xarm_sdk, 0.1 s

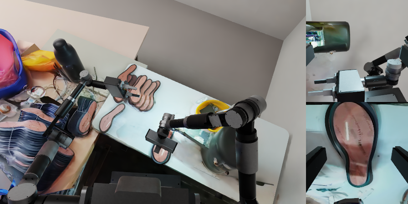R 310 -72 180, 1 -1 -100, 40 92 0, 59. L 571 78 291, -23 -96 17, 5 16 99, 77. Camera 67 -25 1356, 39 1 -92, 6 -100 2
right.set_servo_cartesian([310.4, -71.9, 180.4, -179.8, 0.7, 156.7])
right.set_gripper_position(608)
left.set_servo_cartesian([571.0, 77.8, 291.4, 80.2, 0.6, -13.5])
left.set_gripper_position(799)

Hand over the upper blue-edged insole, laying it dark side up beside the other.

right.set_servo_cartesian([325.8, -77.1, 152.4, -179.0, 1.1, 155.6])
right.set_gripper_position(667)
left.set_servo_cartesian([571.1, 78.0, 291.2, 80.2, 0.6, -13.5])
left.set_gripper_position(805)
